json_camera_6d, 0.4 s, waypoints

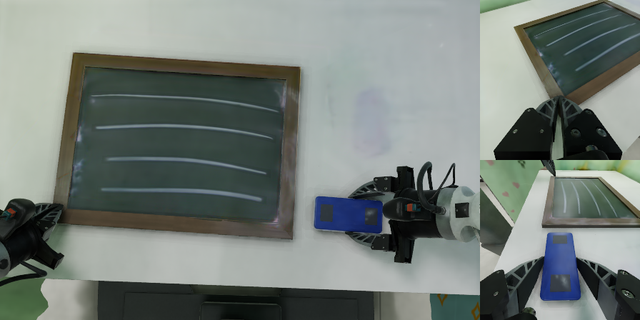R 194 91 938, -71 8 70, 7 -98 19, 56. L -304 84 937, 33 -32 89, 82 57 -10, 0. Camera 960, 0 -19 -98
{"right": {"position": [0.194, 0.091, 0.938], "rotation": [-0.704, -0.187, -0.685, 0.074, -0.979, 0.192], "gripper": 0.056}, "left": {"position": [-0.304, 0.084, 0.937], "rotation": [0.475, -0.757, -0.450, 0.815, 0.570, -0.100], "gripper": 0.000}}

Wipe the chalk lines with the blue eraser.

{"right": {"position": [0.194, 0.089, 0.936], "rotation": [-0.704, -0.184, -0.685, 0.070, -0.979, 0.192], "gripper": 0.016}, "left": {"position": [-0.305, 0.089, 0.943], "rotation": [0.465, -0.770, -0.437, 0.822, 0.559, -0.111], "gripper": 0.000}}
